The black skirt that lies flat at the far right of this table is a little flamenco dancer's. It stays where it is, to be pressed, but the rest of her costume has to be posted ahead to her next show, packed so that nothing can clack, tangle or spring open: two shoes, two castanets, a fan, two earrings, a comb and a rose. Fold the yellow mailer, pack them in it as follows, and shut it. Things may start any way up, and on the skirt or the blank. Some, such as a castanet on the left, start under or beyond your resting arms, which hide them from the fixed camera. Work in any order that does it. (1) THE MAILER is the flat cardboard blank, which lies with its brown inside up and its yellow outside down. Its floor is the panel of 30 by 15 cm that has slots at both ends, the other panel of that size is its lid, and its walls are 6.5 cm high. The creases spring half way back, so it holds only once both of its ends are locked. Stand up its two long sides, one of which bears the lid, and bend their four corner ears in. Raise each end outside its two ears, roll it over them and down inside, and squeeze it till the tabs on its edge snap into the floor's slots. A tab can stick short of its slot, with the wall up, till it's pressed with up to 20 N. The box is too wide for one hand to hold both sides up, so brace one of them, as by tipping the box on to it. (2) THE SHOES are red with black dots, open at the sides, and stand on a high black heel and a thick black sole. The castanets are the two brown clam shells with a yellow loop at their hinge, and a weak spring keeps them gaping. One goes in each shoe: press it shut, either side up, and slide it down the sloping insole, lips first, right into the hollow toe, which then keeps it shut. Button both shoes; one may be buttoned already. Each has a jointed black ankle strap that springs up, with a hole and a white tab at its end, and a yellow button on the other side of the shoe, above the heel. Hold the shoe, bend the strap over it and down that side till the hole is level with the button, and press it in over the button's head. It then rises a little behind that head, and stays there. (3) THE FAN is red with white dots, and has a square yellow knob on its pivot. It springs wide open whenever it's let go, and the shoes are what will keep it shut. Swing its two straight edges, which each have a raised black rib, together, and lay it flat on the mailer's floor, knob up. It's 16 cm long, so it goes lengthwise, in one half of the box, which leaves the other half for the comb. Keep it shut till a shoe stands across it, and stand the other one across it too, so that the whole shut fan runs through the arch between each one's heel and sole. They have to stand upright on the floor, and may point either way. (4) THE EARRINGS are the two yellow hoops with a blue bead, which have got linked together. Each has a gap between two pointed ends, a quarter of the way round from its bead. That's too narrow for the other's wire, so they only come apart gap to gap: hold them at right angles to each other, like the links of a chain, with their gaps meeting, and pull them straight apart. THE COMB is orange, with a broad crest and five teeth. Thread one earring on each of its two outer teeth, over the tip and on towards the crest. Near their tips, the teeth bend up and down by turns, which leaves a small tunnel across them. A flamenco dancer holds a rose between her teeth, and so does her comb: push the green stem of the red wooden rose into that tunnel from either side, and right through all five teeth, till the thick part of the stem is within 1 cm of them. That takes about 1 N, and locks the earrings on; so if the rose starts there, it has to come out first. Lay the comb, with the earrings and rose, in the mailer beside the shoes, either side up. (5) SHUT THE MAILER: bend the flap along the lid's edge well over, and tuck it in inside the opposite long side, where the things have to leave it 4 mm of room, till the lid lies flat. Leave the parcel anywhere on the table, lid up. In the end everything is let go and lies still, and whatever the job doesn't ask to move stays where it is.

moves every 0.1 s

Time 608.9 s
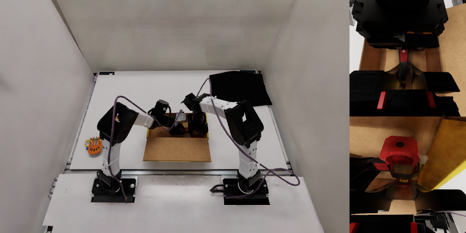C556 R526727368497600501600503500044 L510728380589546498497502400024

R499500503
R499500502
R499501502
R499500502
R499501502
R500500502
R499500502
R500501502
R499500502
R499500502
R499500502
R500500502 L500500500500500500515
R499500502 L500500500500500500515
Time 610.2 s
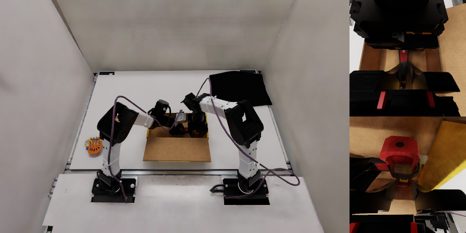C556 R526727368497600501600503500044 L510728381589546498497502400030

L500500500500500500514
L500500498
L500500497
L500500497
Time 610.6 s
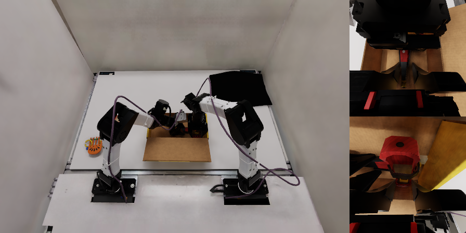C556 R526726368497600501600503500044 L510728381588547499497502400037

L500500497
L500500497
L500500497
L500500497
L500500498
L500500498
L500500498
L500500497
L500500497
L500500497
L500500498
L500500498
L500500498
L500500498
L498493497501500498500
L496485497502500497500
R501501500500500500514 L493474497505499496500
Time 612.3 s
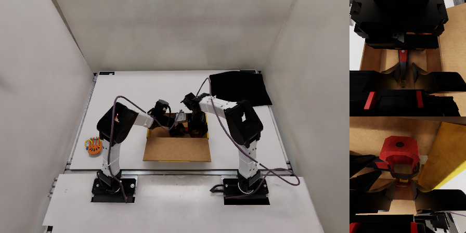C556 R526727369497600501600503501044 L510728381588547499497502400037

R501500500500500500511 L491464498507499495500
R500494500502500501511 L489452502511498493500
R500488500503500503500 L487447504513497492500
R500487500503500503500 L488458504510497493500
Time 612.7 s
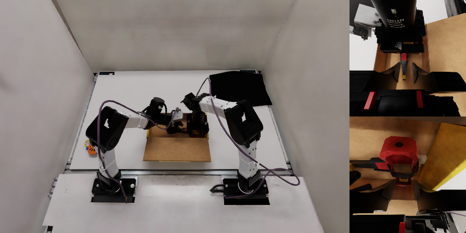C556 R526726369498600502600502501055 L507716379591542504499510401037

R500481500505500504500 L485461503511497493500
R500475499506500505500 L482463503511497493500
R502463498510500508500 L478470503504492496500
R505454497512501509500 L479472506498489497500
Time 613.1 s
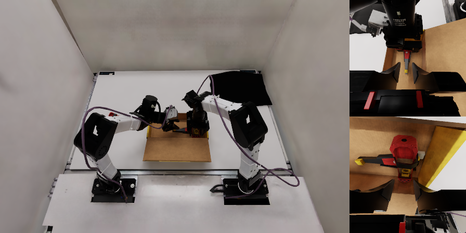C556 R526720370493599508600507501055 L502706380592538511505517401037

R506464495510501508500 L487482505496490498500
R510464499510501507500 L485494505490487500500
R516467499509502506500 L481499506487484502500
R528473504508499504500 L478500507485482502505
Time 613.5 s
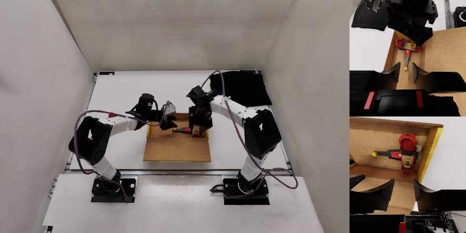C556 R527708370486597520599514502055 L498703380590540516514508401038

R539475510508496502500 L477498507486481502505
R544481513506493499500 L479498507487482501500
R546488512504491497500 L480500506488483501500
R544490511504489496500 L480501507488483501500
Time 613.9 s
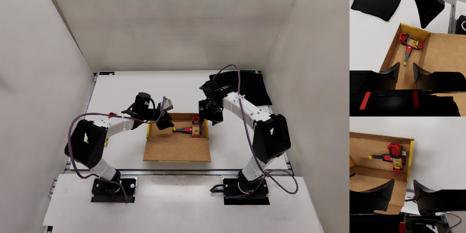C556 R539703375487596525599513504055 L493703381586544523528496404042

R544486513505488497500 L480501507488483501500
R530486509505490499500 L484500506492486500500
R529484510506490499500 L484498506492486500500
R529482512506489499500 L484498507492486500500
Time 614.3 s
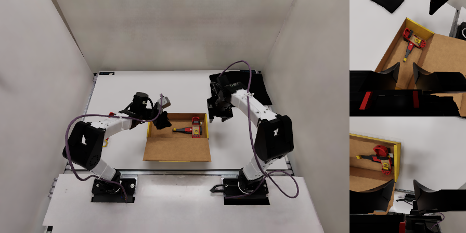C556 R551702379489596527599508511055 L489704381583549528539486409042

R535480516507489499500 L482498507491484500500
R528482513506492500500 L485497507494487500500
R528483512506491499500 L485496508494486499505
R529484512505489498500 L484496508494485499505
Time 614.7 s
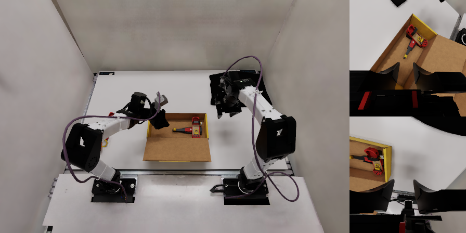C556 R561698383491595530598504517055 L485704381579553532549479415045

R535482516506488498500 L482496509492483499500
R528485513505491499500 L485496508495487499500
R515493507503493500500 L483497508493484499500
R502499500501494501500 L480497510491481500500
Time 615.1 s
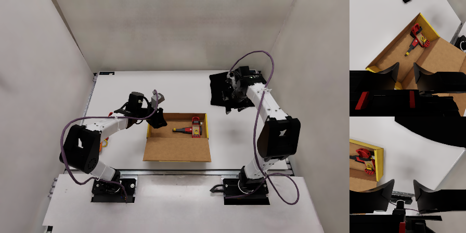C556 R570694387493594534598499521055 L482705382575556536557473423046

R497500499500495502500 L475496511488477499500
R496500499500496503500 L472496512487474499500
R496500500500497503500 L472494513488473499505
R496500500500498503500 L473492513488473499505
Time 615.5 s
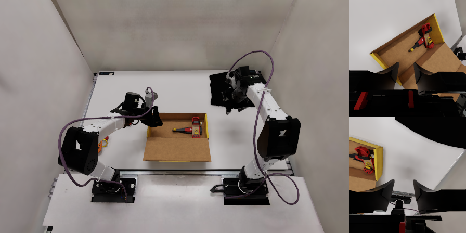C556 R570694387493594533597499524055 L474707382565564541574462444049

R496500500501498503500 L474490514489473499505
R496500501501498503500 L474489516490472498500
R496500501501498503500 L473488517491472498500
R496500501501498503500 L473488516491471498500
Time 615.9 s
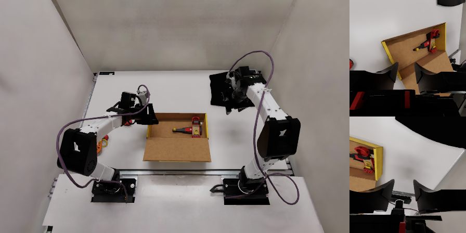C556 R570694387493594533597499524055 L467708382554571545584456469052

R496500501501498503500 L472488517492471498500
R496500501501498503500 L473488517492471499500
R496500501501498503500 L472488516492471499506
R498500501 L472489516492471499506
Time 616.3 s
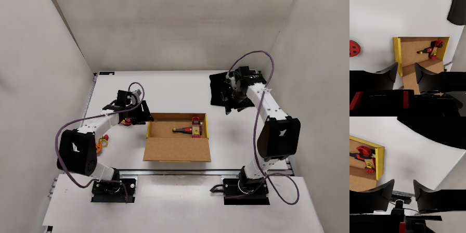C556 R570694387491594533597501525055 L460707383542577547589454497055

L471490515493471499505
L471492515493470499500
L471493514493470500500
L471492515493470500500
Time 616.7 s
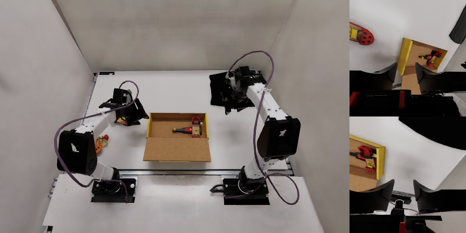C556 R569694387490594533597501526055 L454707384532582548586454521058

L470492515493470501500
L470494515493470501500
L469498513492470501505
L469500512492470501505
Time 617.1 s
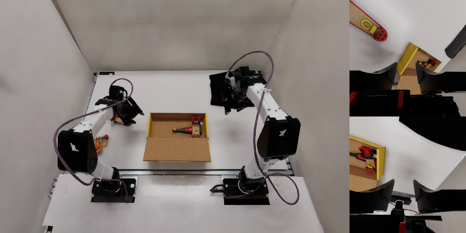C556 R569694387489594533596502526055 L446705386518587546576458549061

L468501511492470502506
L469499512493470502500
L469499512493470503500
L468499512494470504500
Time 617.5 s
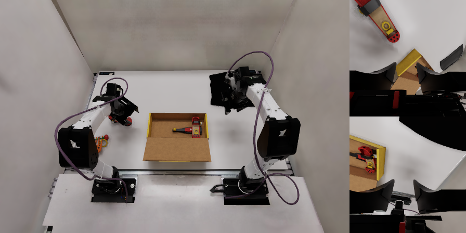C556 R569694387489594533596502526055 L440706387507591540562464570065

L467500511494471504500
L466500510494471505500
L467500510494471505505
L468501510494471506505
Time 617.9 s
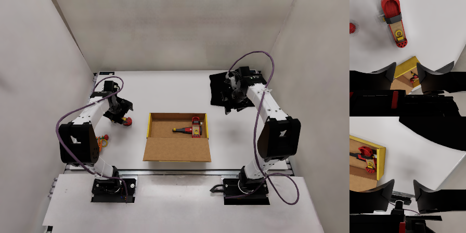C556 R569694387489593534597501526055 L433706388496594533543472586067

L472506510494475505500
L476512511494479504500
L481511510496485503500
L487511511497490503500
